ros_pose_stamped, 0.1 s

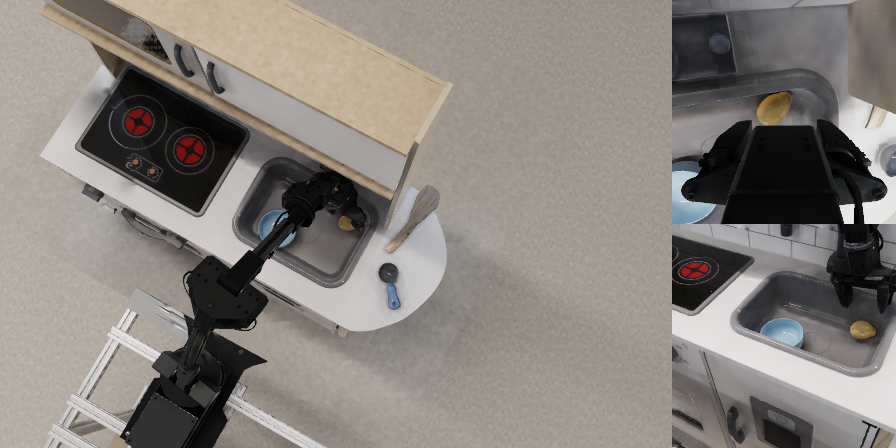R 375 -81 78, 1 -24 -97, -8 -97 24, 54. Camera 143 -195 1261, 17 10 -98, 50 -86 0
pose: {position: {x: 0.3747, y: -0.0815, z: 0.0783}, orientation: {x: 0.992, y: -0.039, z: 0.012, w: 0.120}}
gripper: {position: 0.0542}

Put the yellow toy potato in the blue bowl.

pose: {position: {x: 0.3776, y: -0.0793, z: 0.0704}, orientation: {x: 0.992, y: -0.038, z: 0.014, w: 0.124}}
gripper: {position: 0.0551}
